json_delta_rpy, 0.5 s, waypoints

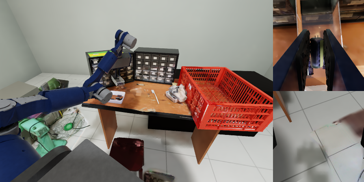R 567 -391 -266, 74 0 -68, -1 -100 -1, 86. L 657 555 126, 25 38 -89, 83 -55 0, 13. Base. Head 33 34. Camera 101 28 487, 70 46 -55, 55 -84 0

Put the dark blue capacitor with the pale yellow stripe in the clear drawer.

{"right": {"position": {"x": -0.2, "y": -0.1, "z": -0.2}}, "left": {"position": {"x": 7.6, "y": 1.5, "z": -1.6}, "rotation": {"roll": 0.4, "pitch": -0.7, "yaw": 3.2}, "grip": 0.06}, "head": {"pan": -0.1, "tilt": 0.0}}
